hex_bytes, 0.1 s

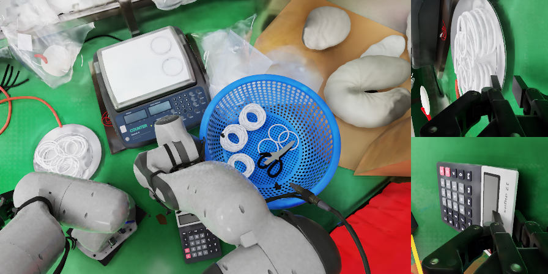R -41 1005 77, 18 75 -63, -16 66 74, 20. L -573 980 133, 48 50 72, -28 86 -42, 24. Camera 1033, 0 95 31, 100 0 0

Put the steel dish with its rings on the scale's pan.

7FD7F980380E8067FFFFF800800800800800800BA8
